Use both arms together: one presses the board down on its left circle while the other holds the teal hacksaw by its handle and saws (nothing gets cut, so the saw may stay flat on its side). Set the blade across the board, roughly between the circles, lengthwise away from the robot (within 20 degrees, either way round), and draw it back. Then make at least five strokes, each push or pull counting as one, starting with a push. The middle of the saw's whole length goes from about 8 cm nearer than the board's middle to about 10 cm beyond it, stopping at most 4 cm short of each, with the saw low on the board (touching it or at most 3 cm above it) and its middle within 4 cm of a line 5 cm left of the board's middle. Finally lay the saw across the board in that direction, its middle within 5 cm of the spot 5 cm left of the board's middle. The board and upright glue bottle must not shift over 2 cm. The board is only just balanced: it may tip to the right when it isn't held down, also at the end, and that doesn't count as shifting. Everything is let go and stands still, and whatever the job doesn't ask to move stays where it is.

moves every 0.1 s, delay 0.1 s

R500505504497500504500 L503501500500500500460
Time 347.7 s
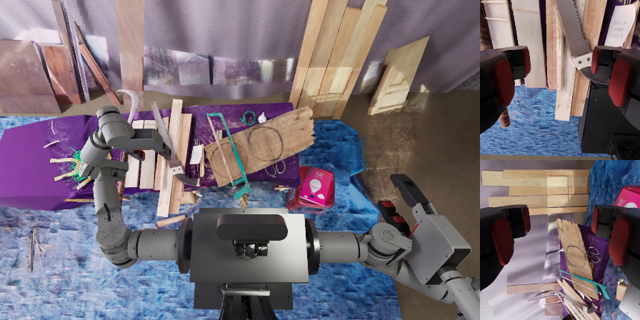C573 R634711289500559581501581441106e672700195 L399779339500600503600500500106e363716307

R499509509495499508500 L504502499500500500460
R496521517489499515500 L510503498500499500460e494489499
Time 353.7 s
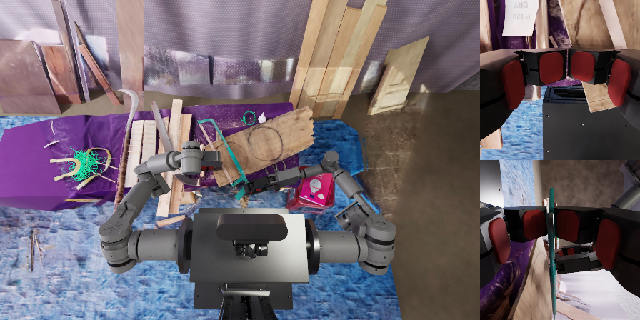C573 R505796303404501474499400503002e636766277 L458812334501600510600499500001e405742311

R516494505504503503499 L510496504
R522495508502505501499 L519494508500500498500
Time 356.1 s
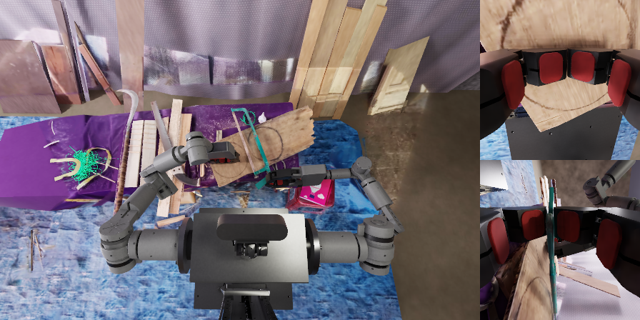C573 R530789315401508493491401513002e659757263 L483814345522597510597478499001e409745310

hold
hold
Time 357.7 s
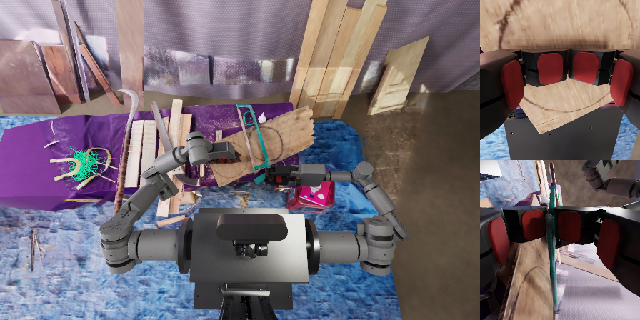C573 R527787324401511503490402518002e661756260 L483814345523597510597477498000e410746309

R490492541495501497499 L500501500
R498498505501500500499
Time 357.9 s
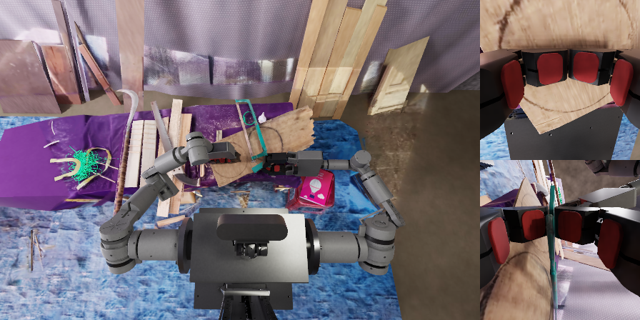C573 R524785338401515504487404525002e658755270 L483814345523597510597477498000e410746309

R505502475505500502499
R512509448508499503499
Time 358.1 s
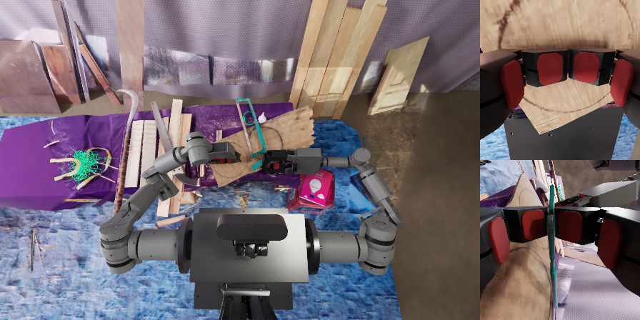C573 R525786333401514504487403521002e659755266 L483814345523597510597477498000e410746309

R517514432510499504499
R518520429511500504499
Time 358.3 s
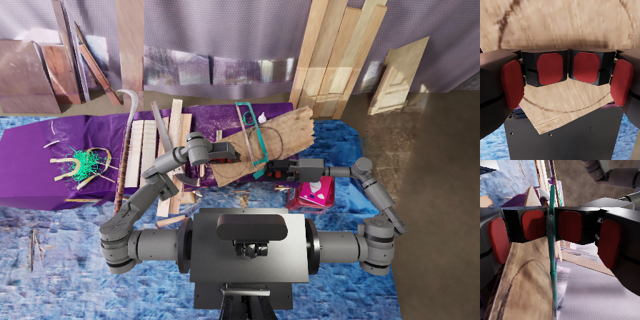C573 R529789319401510504490401514002e662756254 L483814345523597510597477498000e410746309

R517523430510500504499
R513520446507500503499
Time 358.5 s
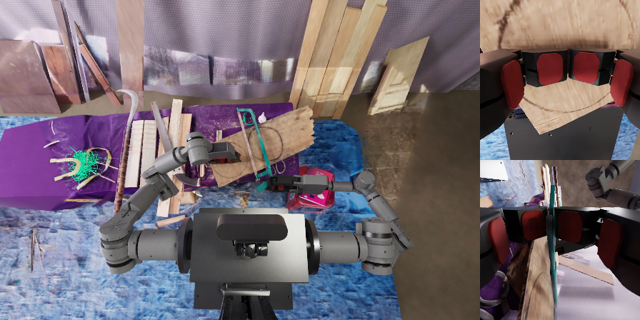C573 R533794304400507505493400506002e664756243 L483814345523597510597477498000e410746309

R508515462505500502499
R504507482
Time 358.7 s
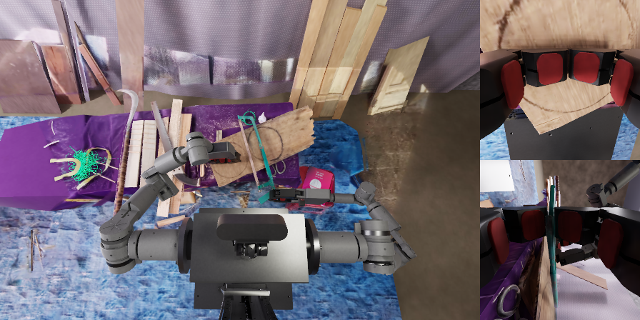C573 R535797295400505505495400503002e664755236 L483814345523597510597477498000e410746309

R501501495
hold
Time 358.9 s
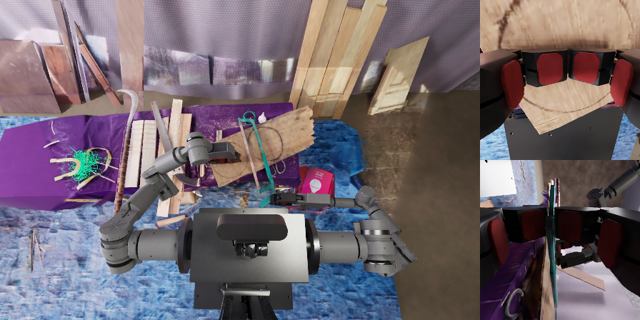C573 R535798293400505505495400502002e664755235 L483814345523597510597477498000e410746309

hold
hold
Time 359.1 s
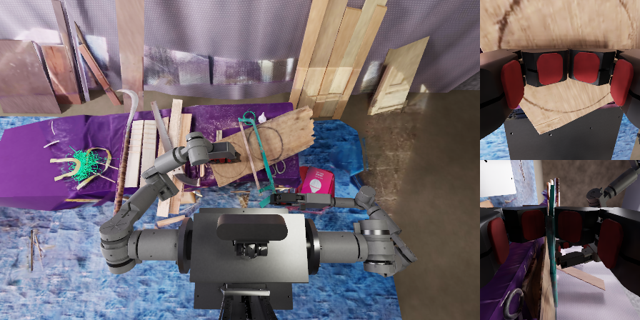C573 R535798293400505505495400502002e664755235 L483814345523597510597477498000e410746309

hold
R497494515498500500499
R493488529496501499499
R489481550493502497499
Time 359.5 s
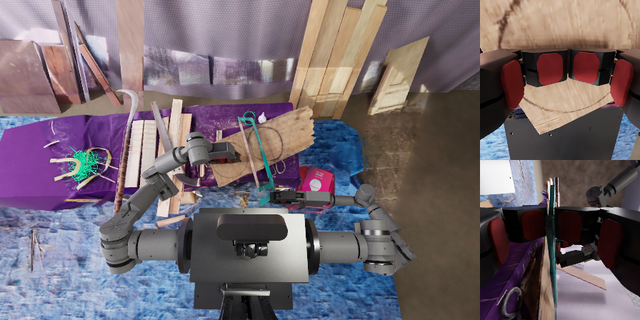C573 R534796298400505505495400504002e664756238 L483814345523597510597477498000e410746309

R485477565491502496499
R484479574490502496499
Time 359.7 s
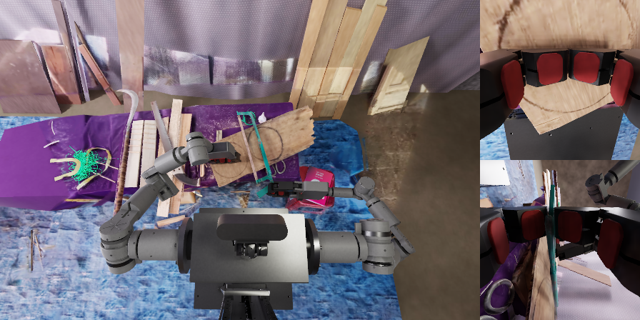C573 R531792309401508506492401510001e664756246 L483814345523597510597477498000e410746309

R484484575490501495499
R487489558493501496499 L500501500
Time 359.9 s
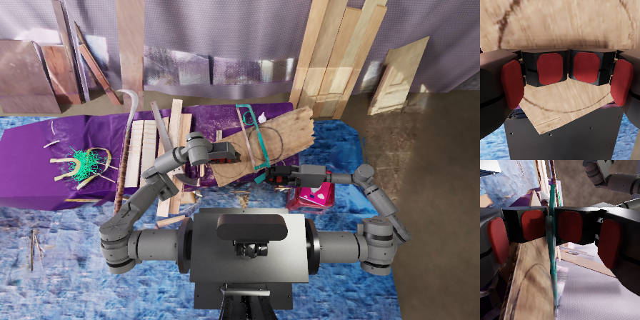C573 R528787325401512507489402518001e662755258 L483814345523597510597477498000e410746309

R490493542494501497499
R498498505500500499499
